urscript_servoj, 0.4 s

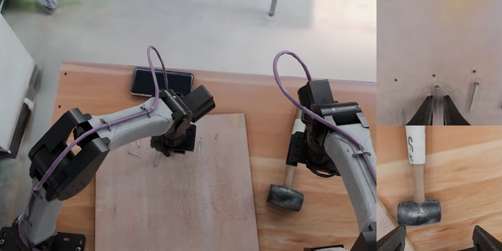R joints 12 83 63 -73 7 22, 225 -284 148, -3 -14 -99, -17 -97 14, 60. L joints -46 123 84 -52 0 -45, 271 31 29, -1 0 -100, -1 -100 0, 9. Camera -41 -34 1064, 34 3 -94, 9 -100 0
servoj([0.2054, 1.4537, 1.1026, -1.2795, 0.1283, 0.3875]) # right
rq_move(84) # right
servoj([-0.7952, 2.1406, 1.4664, -0.9049, 0.0038, -0.7911]) # left
rq_move(230) # left

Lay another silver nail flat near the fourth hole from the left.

rq_move(83) # right
servoj([-0.7873, 1.9451, 1.2737, -0.8462, 0.0024, -0.6302]) # left
rq_move(232) # left
